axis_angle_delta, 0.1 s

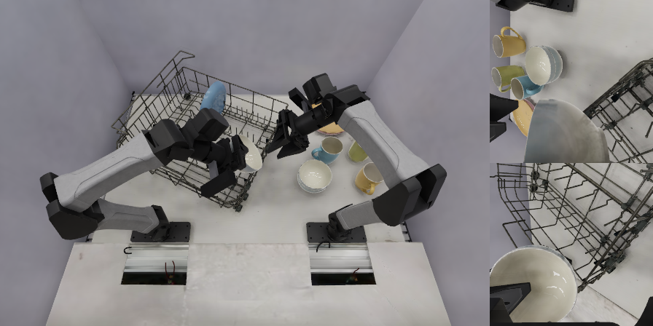R 169 -78 271, -5 74 -67, 4 -67 -74, 44. L 171 34 263, 10 -62 -78, -18 76 -63, 61. Camera -191 10 855, 49 0 -87, 0 -100 0

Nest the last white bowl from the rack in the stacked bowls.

right position: 0.4 0.8 -0.5; rotation: 0.11 -0.65 -0.75 0.8; gripper: 4.4
left position: 0.1 -0.1 0.2; rotation: -0.66 -0.76 0.00 0.3; gripper: 4.2
